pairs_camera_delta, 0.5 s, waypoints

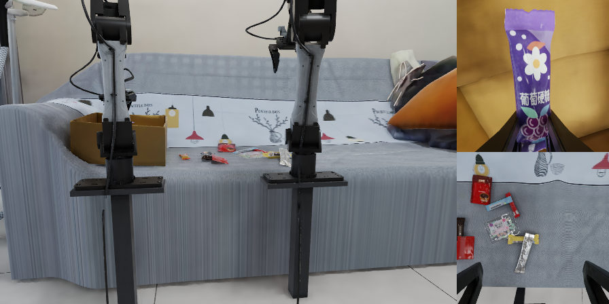R 202 -276 1069, -5 79 61, 99 -5 15, 98. L -368 -109 1105, 2 95 31, 100 1 -8, 24. Camera 226, 0 -98 -18

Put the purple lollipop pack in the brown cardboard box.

L: position x=-23 y=+40 z=+31 rotation rx=+2.9 ry=+2.6 rz=+0.4 grip=-6
